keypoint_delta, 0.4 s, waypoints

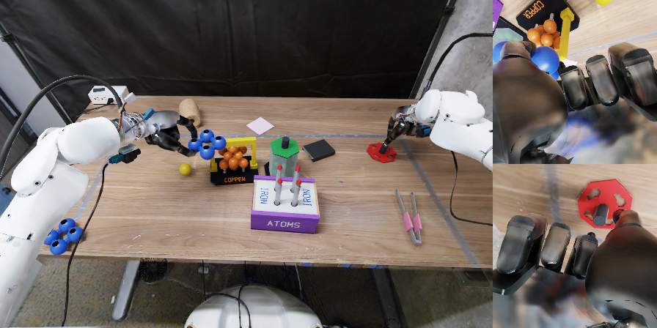R 454 561 625, -3 100 1, -55 -1 -84, 38, tips -24 -137 242, -22 -186 242, -3 -138 146, 20 -138 142, 36 -148 131. L -143 458 491, 51 86 5, -10 0 99, 35, tips -31 145 230, -32 190 231, -6 148 137, 11 154 131, 27 162 117. Camera 631, -1 73 68, 100 1 0

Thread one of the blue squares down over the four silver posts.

R502509511511500499505500492t500500500i500501500m500500500 L543488502510500463490500489t500499500i500500500m500500500r500500500
